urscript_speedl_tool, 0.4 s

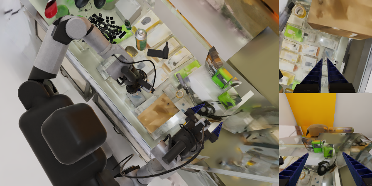R 307 1093 126, 73 24 64, 67 -1 -75, 103. L 8 1323 287, 36 91 -19, -56 5 -83, 16. Camera 1379, 0 98 20, 100 0 0

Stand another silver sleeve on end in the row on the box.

speedl(in_tool([0.000, 0.000, 0.000, 0.00, 0.00, 0.00]), a=5) # right
rq_move(0) # right
speedl(in_tool([-0.015, 0.005, 0.012, -0.05, -0.29, 0.02]), a=5) # left
rq_move(218) # left
